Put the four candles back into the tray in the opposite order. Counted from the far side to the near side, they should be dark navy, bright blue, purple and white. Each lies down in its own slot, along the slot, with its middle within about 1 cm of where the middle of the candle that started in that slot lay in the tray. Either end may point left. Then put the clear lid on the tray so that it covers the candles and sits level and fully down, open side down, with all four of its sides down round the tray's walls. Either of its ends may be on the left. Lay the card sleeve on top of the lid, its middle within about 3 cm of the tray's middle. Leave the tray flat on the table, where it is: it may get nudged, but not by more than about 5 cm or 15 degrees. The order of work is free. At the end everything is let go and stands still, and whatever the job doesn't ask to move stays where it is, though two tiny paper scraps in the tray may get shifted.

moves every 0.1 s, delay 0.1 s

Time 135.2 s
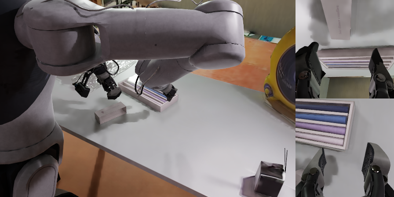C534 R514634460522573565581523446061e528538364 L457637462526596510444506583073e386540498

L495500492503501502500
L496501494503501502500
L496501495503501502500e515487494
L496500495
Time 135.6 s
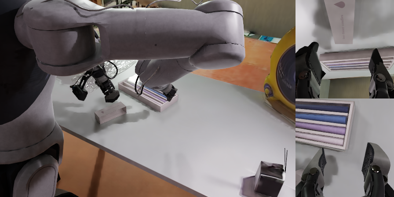C534 R514634460522573565581523446061e528538364 L456638459523596513444502583073e392535496

L497500495502500501500
L496501495e512491494
L497500497502501501500
hold
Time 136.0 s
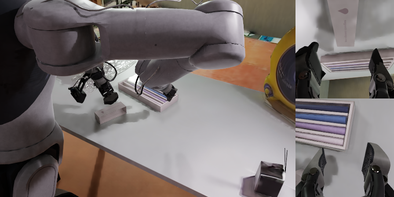C534 R514634460522573565581523446061e528538364 L455638456522596514444501583073e396532494

hold
L499500502
L499500501
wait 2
L501511501
L502521501500499500500
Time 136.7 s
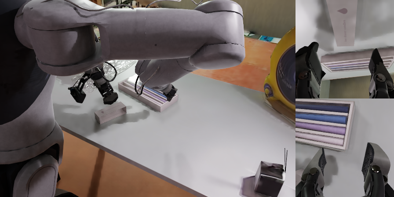C534 R514634460522573565581523446061e528538364 L455638456522596515445500583073e397532493

L502527501500498501500
L503527501e518504488
L504527501500498500500e521500486
L503526505
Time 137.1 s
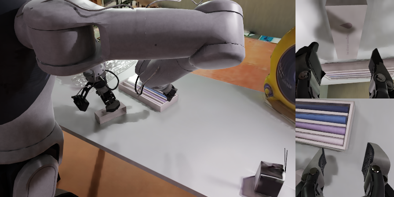C534 R514634460522573565581523446061e528538364 L456648456522597515443500582073e401536490

L501518504
L499511500
L500505500500500500495e509493493
L500502500500500500495e509491494
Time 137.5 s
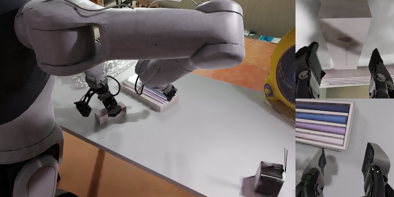C534 R514634460522573565581523446061e528538364 L457654457521597515442500581072e405538487

L501499503501500500494
L500500503500500500494
L500500502500500500494
L501500502501500500494
